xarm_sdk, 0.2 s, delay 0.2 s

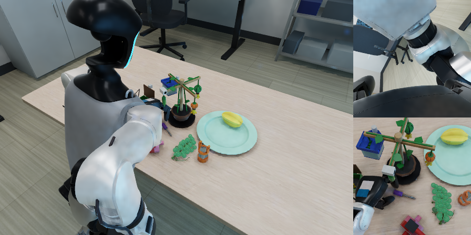R -147 -148 108, -21 91 -35, 54 -19 -82, 95, tips -40 25 131, -44 135 125, -59 42 53. L 254 89 28, 5 -60 -80, 90 -32 30, 25, tips 25 67 118, 25 100 120, 54 44 49. Camera -220 -413 694, 55 48 -68, 66 -75 0
right.set_servo_cartesian([-146.5, -147.7, 107.9, -113.0, -26.9, 24.1])
right.set_gripper_position(850)
right.move_thumb(-39.9, 24.7, 130.9)
right.move_index(-44.3, 135.3, 124.8)
right.move_middle(-59.1, 42.1, 53.0)
left.set_servo_cartesian([254.3, 88.8, 28.1, 159.5, 31.9, 59.4])
left.set_gripper_position(221)
left.move_thumb(24.9, 67.3, 118.1)
left.move_index(25.4, 100.1, 120.5)
left.move_middle(54.4, 44.2, 48.6)

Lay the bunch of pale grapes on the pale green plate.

right.set_servo_cartesian([-146.4, -147.8, 108.0, -113.1, -26.9, 24.2])
left.set_servo_cartesian([253.8, 78.3, 17.9, 161.2, 32.9, 59.6])
left.set_gripper_position(274)
left.move_thumb(24.9, 67.5, 118.1)
left.move_index(25.3, 100.1, 120.5)
